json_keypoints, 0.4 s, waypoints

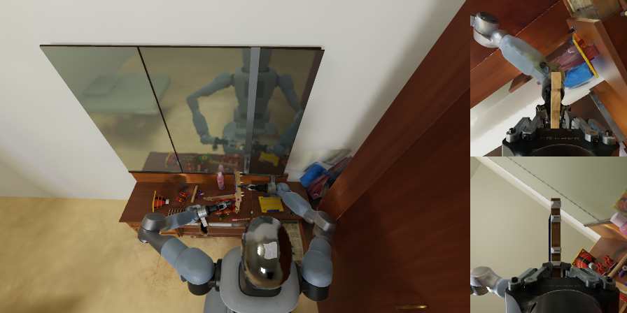R 554 75 264, 0 100 8, 58 7 -81, 14. L 471 104 207, 31 -94 14, 59 7 -81, 30. Camera -124 76 1340, 66 2 -75, 3 -100 0
{"right": {"points": [553.9, -44.1, 253.6, 544.0, 74.3, 277.4, 563.8, 76.6, 249.8]}, "left": {"points": [433.3, 216.5, 189.8, 485.4, 105.6, 186.7, 456.0, 101.9, 226.9]}}

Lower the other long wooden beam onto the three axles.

{"right": {"points": [553.9, -44.2, 253.5, 547.9, 74.7, 271.6, 559.6, 76.0, 255.4]}, "left": {"points": [441.9, 194.5, 192.7, 494.7, 83.9, 189.7, 465.2, 80.1, 230.2]}}
